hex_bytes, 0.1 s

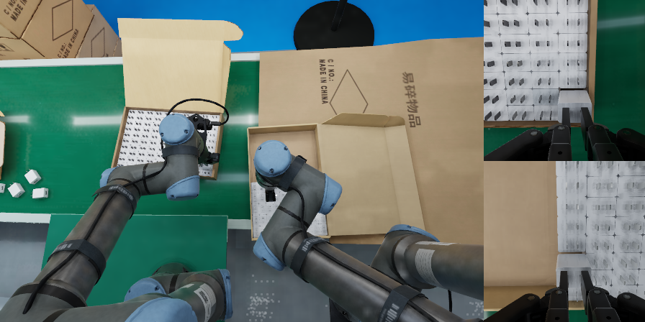R 16 861 146, 0 100 -1, 4 -1 -100, 14. L -198 886 225, 0 100 0, 99 0 -11, 12. Camera 934, -8 97 25, 100 8 0

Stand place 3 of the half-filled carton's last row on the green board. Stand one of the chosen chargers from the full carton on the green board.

8028047D1800800800FFF7FE8007D3800800800FFF
